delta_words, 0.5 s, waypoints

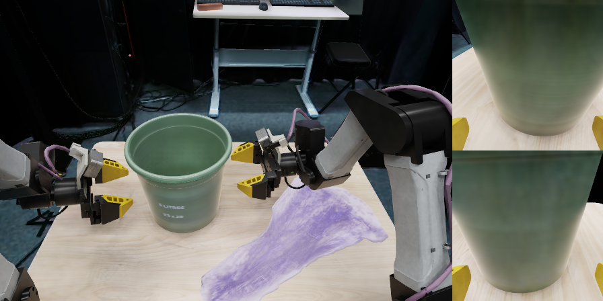R 42 472 505, -99 6 -13, -13 1 99, 94. L -212 475 448, 92 20 33, 35 -3 -94, 94. Camera 563, 2 63 77, 100 -2 0

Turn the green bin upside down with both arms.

R left 44 up 4 near 15 ccw 6 tipleft 1 L right 38 up 9 away 4 tipaway 2 cw 7 tipright 2
